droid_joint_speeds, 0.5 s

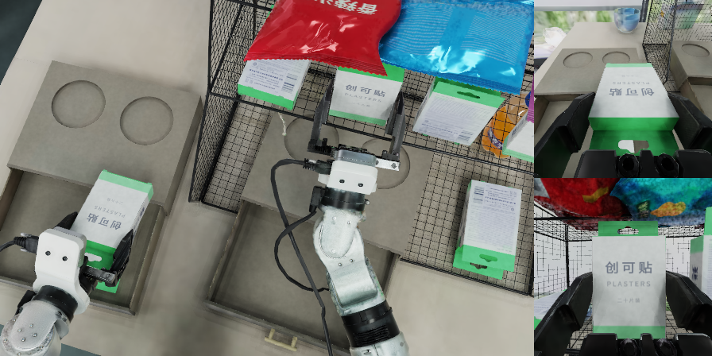R joints -58 2 19 25 5 -8 -31, 445 0 264, 89 4 45, 6 -100 -2, 71. L joints 21 41 49 -43 -59 50 -7, 246 279 134, 93 -4 -37, -4 -100 1, 71. Camera 73 16 934, 34 9 -94, 26 -97 0

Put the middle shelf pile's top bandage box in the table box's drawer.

[0.00, 0.00, 0.00, 0.00, 0.00, 0.00, 0.00, 0.20, 0.02, -0.12, -0.32, 0.29, 0.43, -0.34, -0.18, 0.20]
